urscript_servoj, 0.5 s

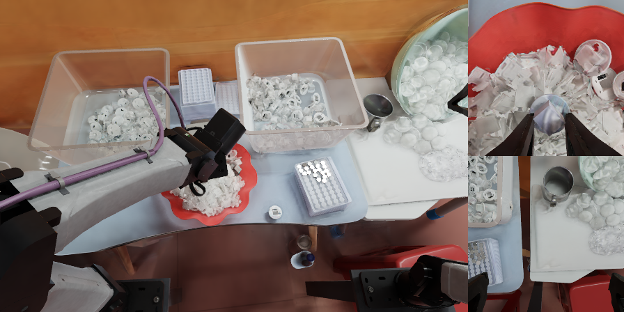R joints -12 74 92 -80 -5 -12, 274 -353 314, 47 0 -88, 2 -100 1, 90. L joints -41 94 55 -34 -17 -47, 283 127 74, 40 4 -92, 14 -99 1, 23. Camera 23 78 652, 44 -4 -90, -4 -100 2
servoj([-0.2114, 1.2978, 1.5971, -1.3893, -0.0947, -0.2130]) # right
rq_move(0) # right
servoj([-0.7236, 1.6421, 0.9564, -0.5955, -0.3025, -0.8188]) # left
rq_move(190) # left

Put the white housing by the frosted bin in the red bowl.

servoj([-0.7680, 1.6142, 1.0208, -0.7051, -0.3147, -0.8676]) # left
rq_move(130) # left
